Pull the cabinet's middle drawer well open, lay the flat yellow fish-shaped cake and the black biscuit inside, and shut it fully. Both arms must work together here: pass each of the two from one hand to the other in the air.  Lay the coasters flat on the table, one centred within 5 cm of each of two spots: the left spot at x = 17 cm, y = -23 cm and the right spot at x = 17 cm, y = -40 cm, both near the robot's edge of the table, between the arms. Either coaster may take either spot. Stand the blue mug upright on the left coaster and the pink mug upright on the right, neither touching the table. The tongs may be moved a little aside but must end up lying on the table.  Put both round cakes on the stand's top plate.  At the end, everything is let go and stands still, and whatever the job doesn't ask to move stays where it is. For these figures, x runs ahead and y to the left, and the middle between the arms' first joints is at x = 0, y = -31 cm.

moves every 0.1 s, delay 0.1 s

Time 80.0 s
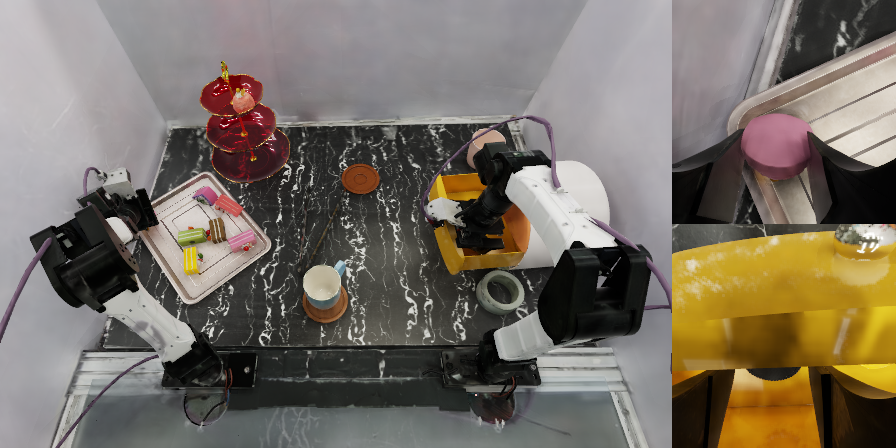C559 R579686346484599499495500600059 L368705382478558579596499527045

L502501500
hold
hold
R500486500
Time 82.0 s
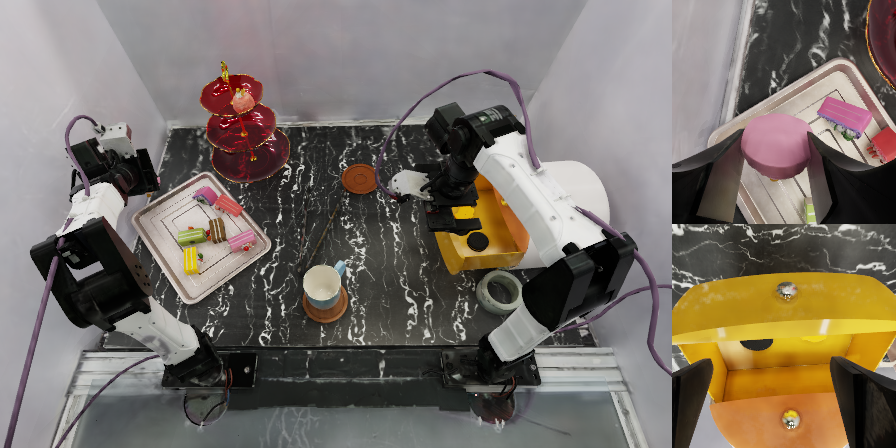C559 R559663351495600506492494599094 L383676391490559580599497515045

R479503505501505488500 L522452515505500503490
R483505505502506488500 L522454513505499502490
R477506508503505487500 L527451516505500502490
R480505506502503489500 L523456514505499502490
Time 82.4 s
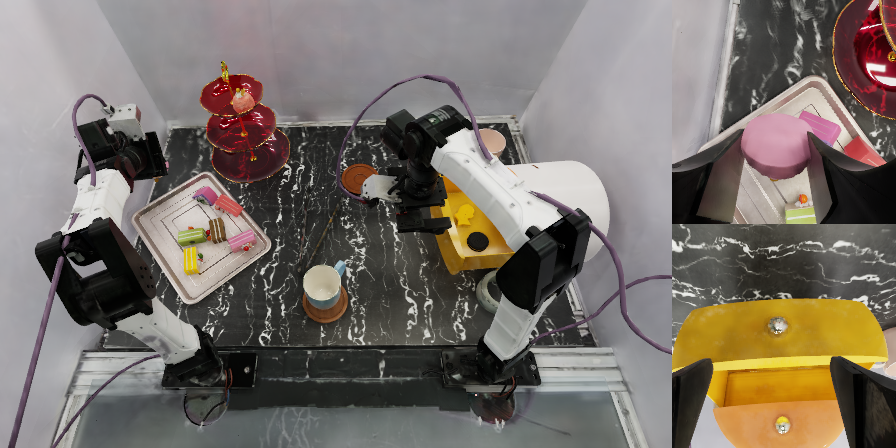C559 R549666353507600505492495600094 L390668396493557582599497511045

R492513504499503492500 L523456513504499502490
R506518502497504493500 L523458513503499501490
R511524502495504494500 L527455516503500501490
R510523502495503495500 L522463514503499501490
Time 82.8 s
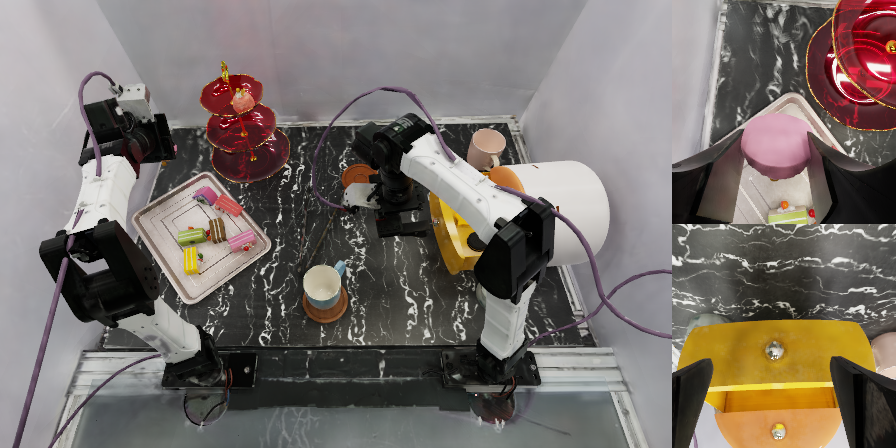C559 R544671353515599503492498600094 L398658401495554584600498507045

R517518505497502497500 L522471513501499500490
R524510506 L522475513500499500490
R531505506 L526469517500500500490
R526499506503500501500 L522470513
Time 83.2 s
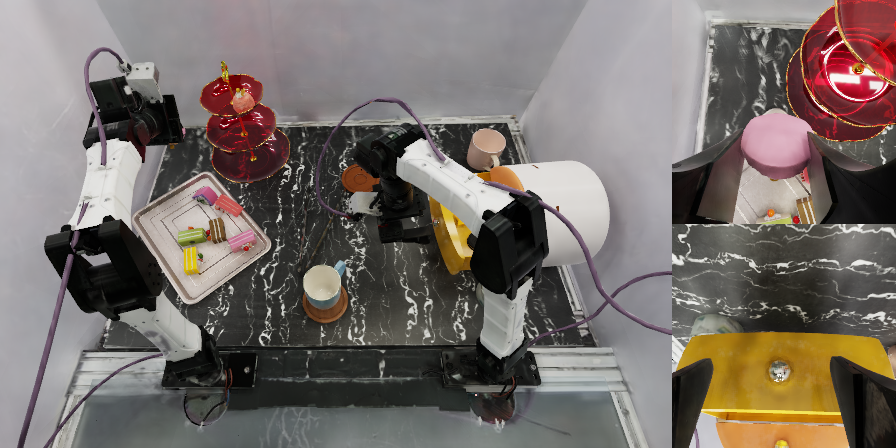C559 R548679352520598496495505600094 L406650407498552585600498503045

R523491506505498502500 L523468512502499501490
R522488506505497502500 L523469511501499501490
R525489505504497502500 L527466516501500501490
R523491505503498501500 L523472512
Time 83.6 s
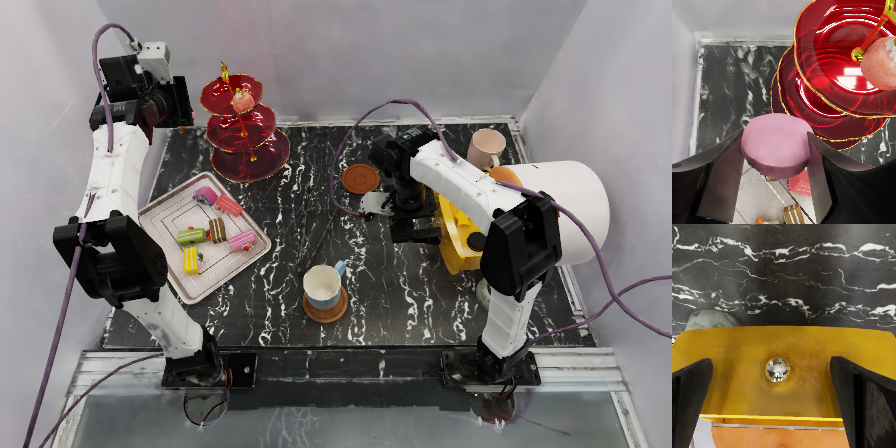C559 R554680353519598497496504600094 L414642412501551586600499499045

R529492505503498501500 L523474512501499500490
R537492504503498500500 L523476514500499500490
R543491504503498500500 L525473520501499500490
R550490504503498500500 L521484525
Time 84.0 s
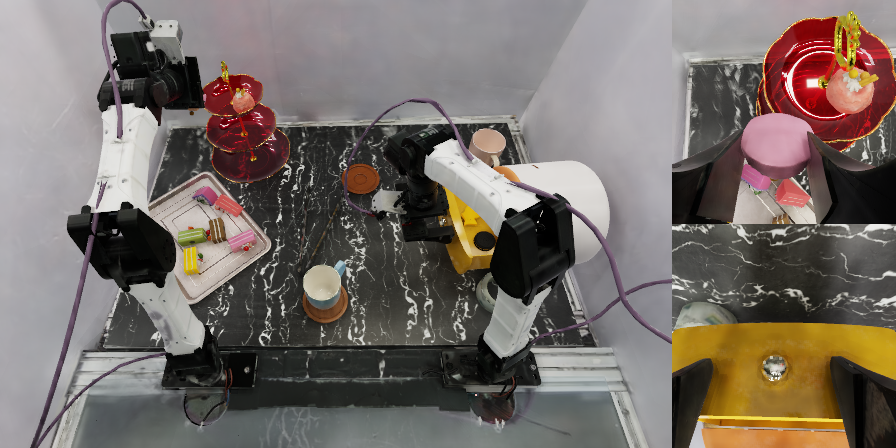C559 R561680354518598497496504600094 L421635419505549587600499495045

R549490504503497499500 L513498522
R545491503503496499500 L504507520499496500490
R533491502502496499500 L500505513499496500490
R528491502502496499500 L500497505500496500490
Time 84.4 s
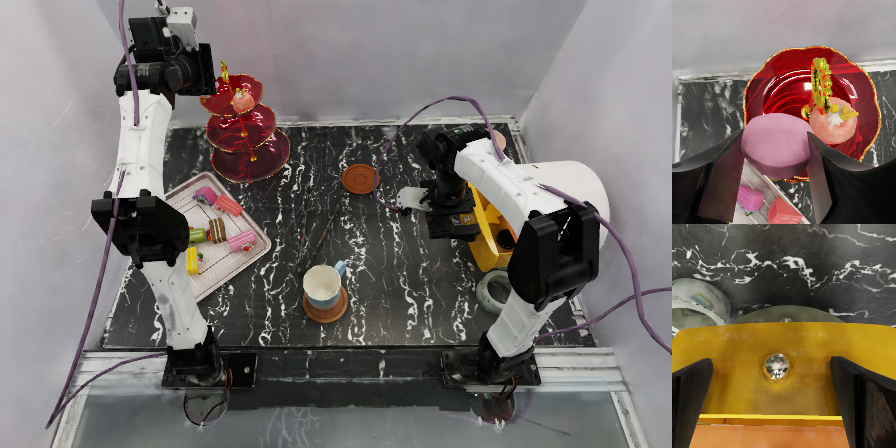C559 R573680355517599497498503600094 L426636427507550586600499493045

R525491502502496498500 L501487500502496500490
R526492501502497498500 L501481498504497501490
R525492501503498498500 L501482498504497501490
R522492501503498498500 L501485498503497501490
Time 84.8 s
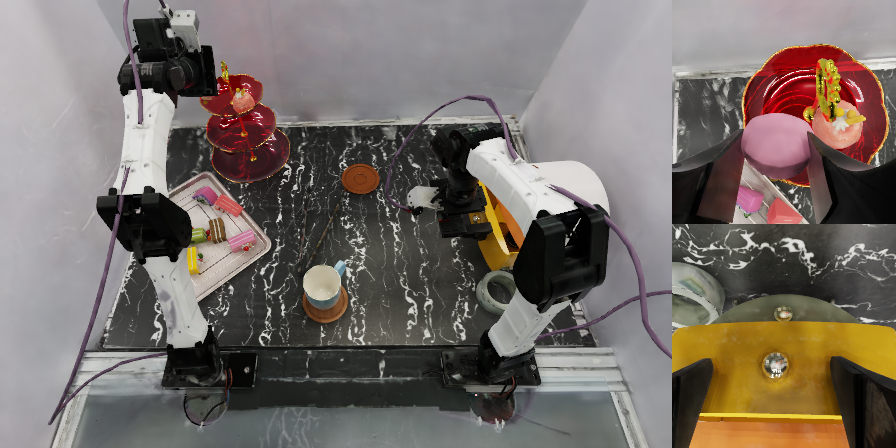C559 R579680356517599497496504600094 L426638428506552585600498494045

R517492500503498498500 L501485498503497501490
R516491500502498498500 L502486498503497500490
R517491500502498499500 L502489499502498500490
R519491500502498499500 L501494498
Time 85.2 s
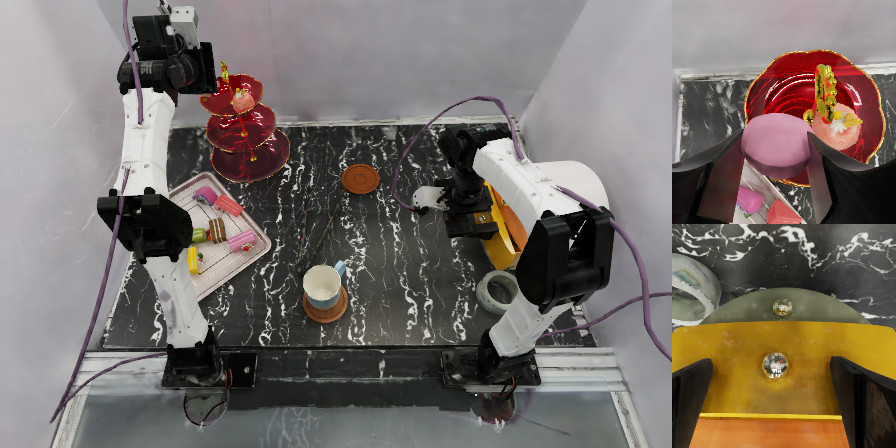C559 R581680356517599497495503600094 L426636428504550586600499495045

R520491500503499499500 L500495498
R516492499503498499500 L499499499
R512492499503498498500
R509492499502498498500
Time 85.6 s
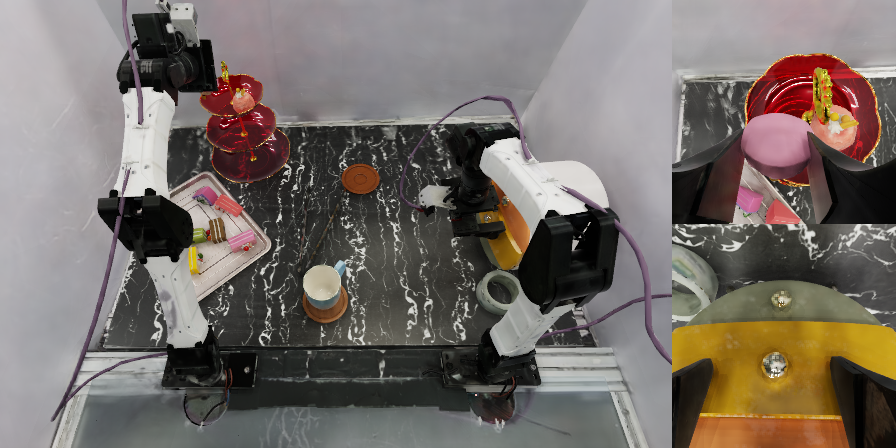C559 R585680356516599497495503600094 L426634428503549587600499497045

R508492499
R509492499
R508492499
R508492499
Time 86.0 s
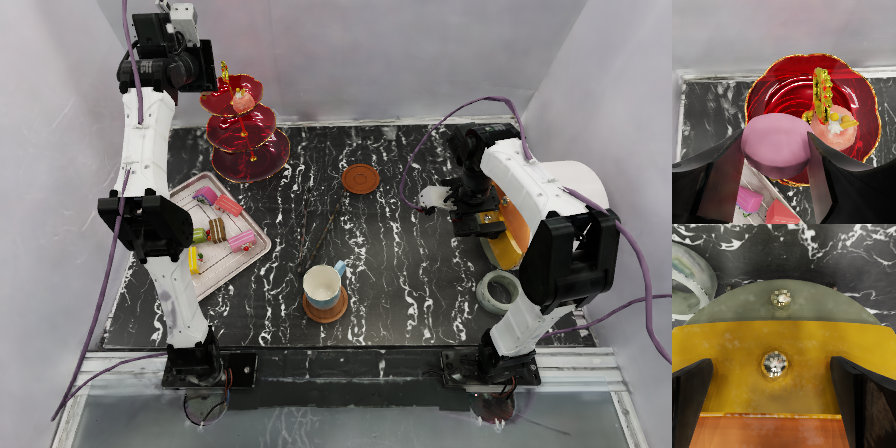C559 R585679356517599498494503600094 L426634428503549587600499497045

R507493499
R505496499
R502499499
hold
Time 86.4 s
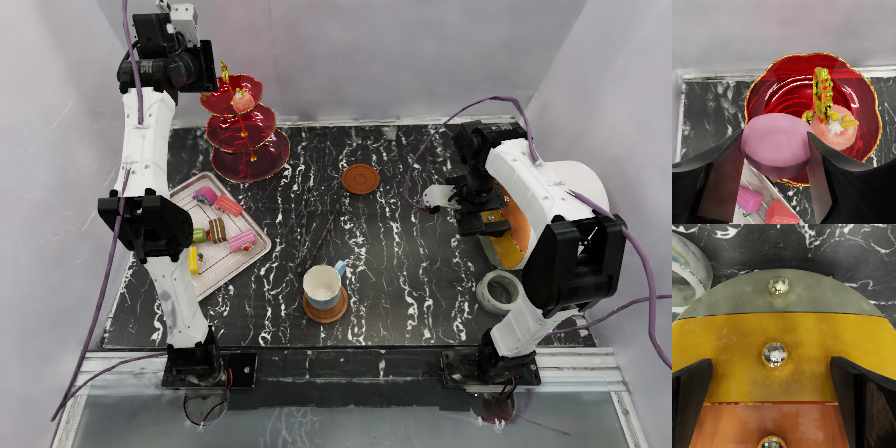C559 R587677356518598500494501600094 L426634428503550587600499497045

hold
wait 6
R489500498 L504505503
R478500497 L508512506
R468502505501504503492 L508517506
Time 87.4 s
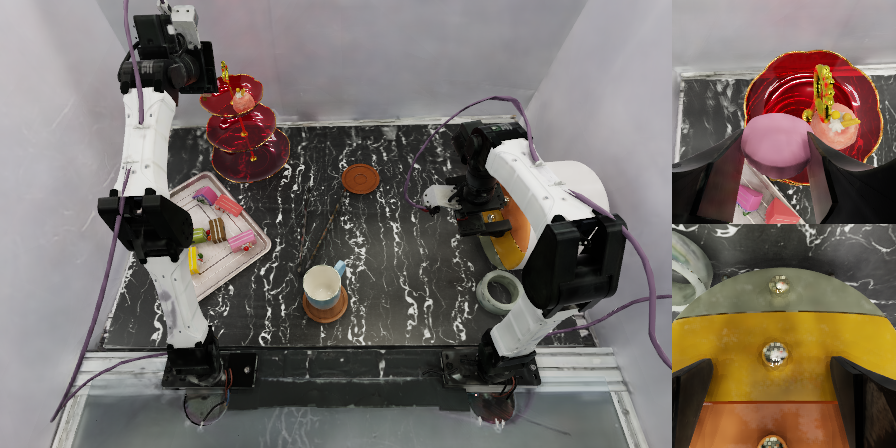C559 R587677356519598500494502600094 L426636428503551586600499497045

R460505515504507506492 L508515507503501500490
R458509528506513510494 L507508507506501500490
R458513534507517513500 L504500508508501500490
R462513532508516513500 L503497507507500500490
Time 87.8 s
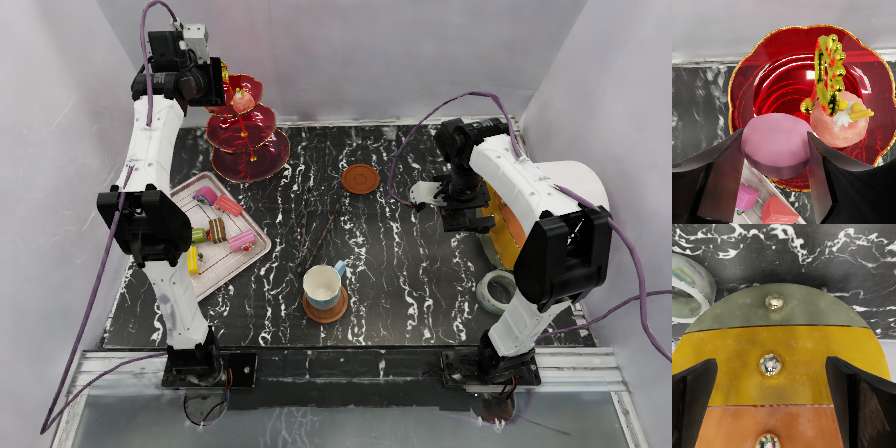C559 R579677359518598500498500600087 L428645428504554584600499496045

R460513535509516514500 L503496507506500500490
R457512537510517515500 L503496507504500500490
R457511537510515515500 L503495505503500500490
R455513539510516516500 L503494504503500500490
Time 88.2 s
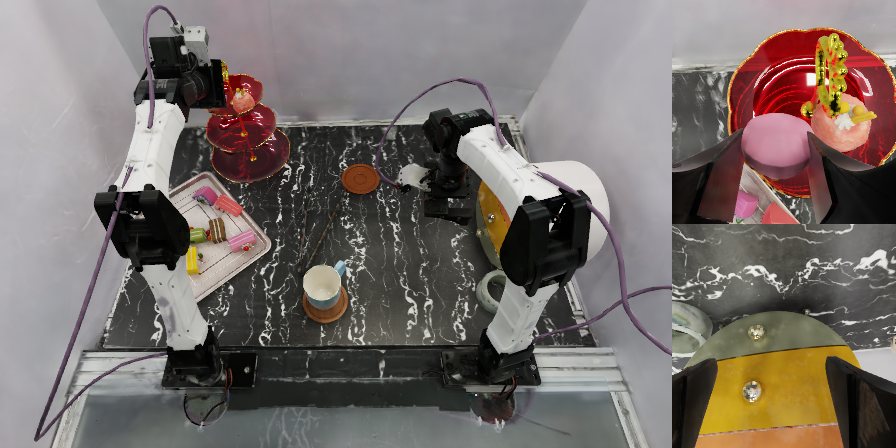C559 R571680367510599504513495599087 L428646428504552585600499496045

R454514539510516517500 L503494504503500500490
R456511538510515516500 L503494504503500500490
R454512540510515516500 L503494504
R452512541510516517500 L503495503
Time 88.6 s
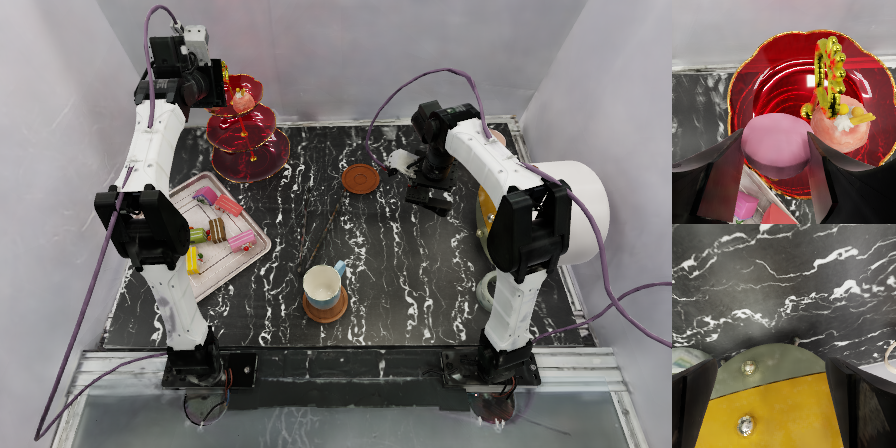C559 R563683375502600509528491596087 L428645429504551586600499496045

R455511539510514516500 L502496503
R453511540510515517500 L501497502
R452511541511516517500 L500498501
R454508540511514516500
